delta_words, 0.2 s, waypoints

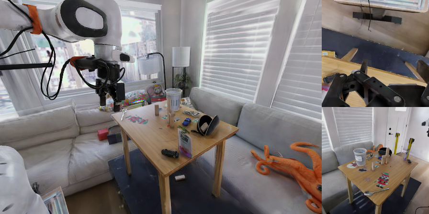R -197 200 470, -10 99 -13, -78 0 63, 88. Camera 402, -1 39 92, 100 2 0

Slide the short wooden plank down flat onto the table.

R right 20 away 30 tipaway 5 cw 6 tipright 8 close 7
